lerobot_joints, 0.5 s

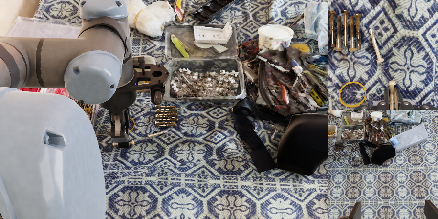R joints -71 -54 -111 -78 82 16, 375 -305 470, 47 1 -88, 1 -100 -1, 88. L joints -90 -134 -82 -64 88 86, 666 100 17, -17 -4 -99, -98 -6 17, 11. Camera 158 -8 769, 62 3 -79, 3 -100 -1
{"right_j1.pos": -71.3, "right_j2.pos": -53.9, "right_j3.pos": -110.8, "right_j4.pos": -78.2, "right_j5.pos": 82.1, "right_j6.pos": 16.2, "right_grip.pos": 100, "left_j1.pos": -90.4, "left_j2.pos": -133.6, "left_j3.pos": -81.6, "left_j4.pos": -64.5, "left_j5.pos": 87.8, "left_j6.pos": 85.6, "left_grip.pos": 13}

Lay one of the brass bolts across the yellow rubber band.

{"right_j1.pos": -71.3, "right_j2.pos": -53.9, "right_j3.pos": -110.8, "right_j4.pos": -78.2, "right_j5.pos": 82.1, "right_j6.pos": 16.2, "right_grip.pos": 100, "left_j1.pos": -90.4, "left_j2.pos": -133.6, "left_j3.pos": -81.6, "left_j4.pos": -64.5, "left_j5.pos": 87.8, "left_j6.pos": 85.6, "left_grip.pos": 0}
